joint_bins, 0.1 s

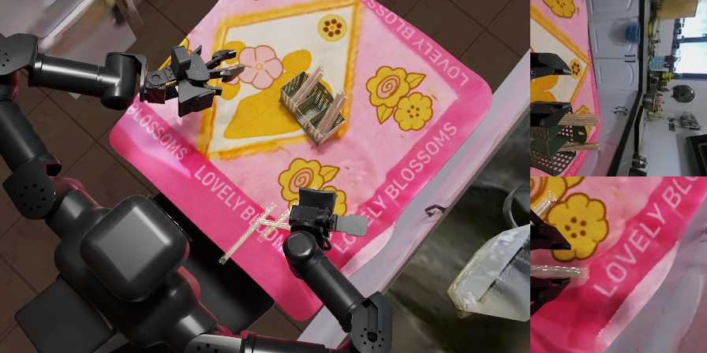R joints -91 -55 122 -134 -164 -49 -71, 376 -236 66, 13 -20 -97, -82 -57 0, 34. L joints -100 78 -128 -127 82 -13 27, 519 210 237, 90 -37 -21, -37 -93 4, 36. Camera 196 -193 1473, 12 12 -99, 68 -74 0

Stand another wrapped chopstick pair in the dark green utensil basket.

134 124 122 128 131 130 126 84 128 128 128 128 128 128 128 87
